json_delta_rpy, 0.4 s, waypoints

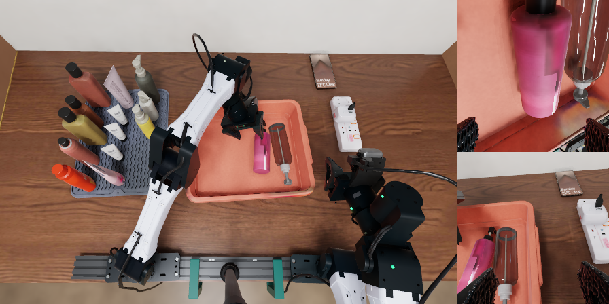R 247 -245 243, 90 8 -42, 6 -100 -6, 58. L 373 -44 111, -34 -43 -84, -8 -87 48, 73. Camera 53 30 802, 36 -1 -93, 1 -100 2

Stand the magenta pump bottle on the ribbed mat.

{"right": {"position": {"x": 0.1, "y": 0.0, "z": -0.3}, "rotation": {"roll": 0.0, "pitch": 0.1, "yaw": 0.0}, "grip": 0.63}, "left": {"position": {"x": -4.8, "y": -9.3, "z": -8.1}, "rotation": {"roll": -1.2, "pitch": 2.4, "yaw": 0.1}, "grip": 0.79}}
